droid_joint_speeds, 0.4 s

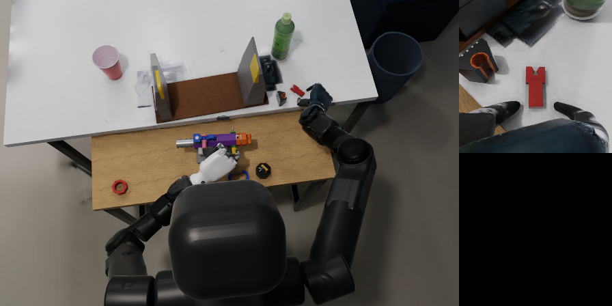R joints -66 -38 97 39 78 23 -40, 611 -325 12, 54 46 -71, 67 -74 4, 37, tips -19 92 158, -25 151 172, -25 101 110, -42 106 103, -57 111 98. L joints -25 18 -48 2 115 7 17, 407 -57 62, 69 -49 -53, -6 -77 64, 15, tips 7 96 164, 3 128 176, 26 102 112, 42 102 104, 58 110 101. Camera 7 -12 1219, 32 -2 -95, -11 -99 -1

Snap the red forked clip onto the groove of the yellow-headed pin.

[-0.03, 0.05, 0.13, 0.09, 0.09, -0.07, 0.04, 0.55, 0.000, 0.000, 0.000, 0.000, 0.000, 0.000, 0.000, 0.000, 0.000, 0.000, 0.000, 0.000, 0.000, 0.000, 0.000, 0.00, 0.00, 0.00, 0.00, 0.00, 0.00, 0.00, 1.00, 0.000, 0.000, 0.000, 0.000, 0.000, 0.000, 0.000, 0.000, 0.000, 0.000, 0.000, 0.000, 0.000, 0.000, 0.000]
